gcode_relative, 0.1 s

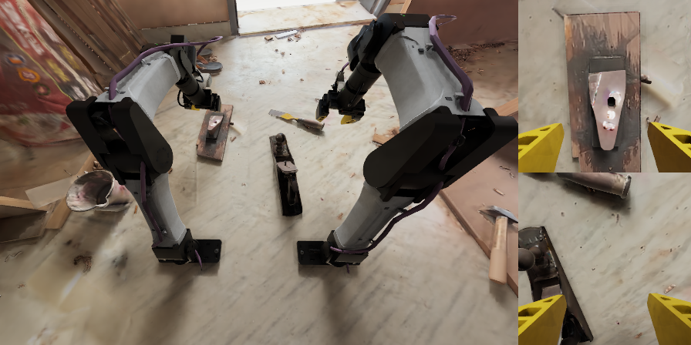R 419 -246 184, 10 0 -100, -12 -99 -1, 69. L 519 217 134, 35 -3 -94, -9 -100 0, 71. Camera 53 1 570, 39 1 -92, 1 -100 0

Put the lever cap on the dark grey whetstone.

T1 G91 G1 X0.0 Y0.0 Z0.0 A0.0 B0.0 C0.0 S69.9
T2 G91 G1 X-0.2 Y0.1 Z0.4 A0.0 B0.0 C0.0 S72.2
